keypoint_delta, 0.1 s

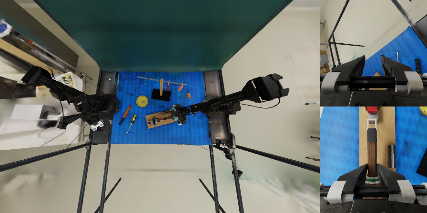R 102 715 62, -52 84 -14, -26 0 97, 19. L -323 525 -32, 21 64 -74, -65 66 38, 30. Camera 802, 0 98 20, 100 0 0

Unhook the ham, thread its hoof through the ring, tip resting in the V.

R491495499492497512499497487 L500500500497502502503497499
